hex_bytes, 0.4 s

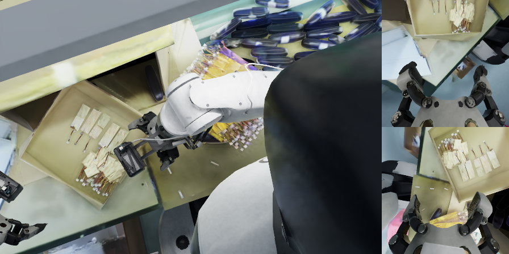R -100 932 113, -44 86 -24, -55 -5 84, 119. L -375 883 -29, 21 91 36, 86 1 -52, 120. Camera 1076, 0 99 17, 100 0 0

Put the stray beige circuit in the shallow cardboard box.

66E70A6A67D9854884007800800800800800800000
